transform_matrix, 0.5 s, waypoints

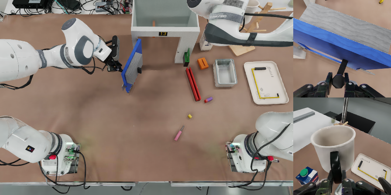R 528 -368 427, 36 -69 -63, -81 -56 15, 17. L 402 182 210, -1 -42 -91, -100 -4 3, 23. Camera -89 21 1043, 35 1 -94, 0 -100 -1
right matrix: 0.460 -0.812 0.359 0.528 -0.455 -0.562 -0.690 -0.368 0.762 0.154 -0.629 0.427; gripper: 0.017
left matrix: 0.049 -0.999 -0.010 0.402 -0.909 -0.040 -0.415 0.182 0.414 0.029 -0.910 0.210; gripper: 0.023

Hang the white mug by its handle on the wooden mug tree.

right matrix: 0.567 -0.685 0.457 0.628 -0.465 -0.724 -0.509 -0.415 0.680 0.076 -0.730 0.344; gripper: 0.000
left matrix: 0.057 -0.998 0.001 0.410 -0.913 -0.053 -0.406 0.193 0.405 0.023 -0.914 0.210; gripper: 0.000
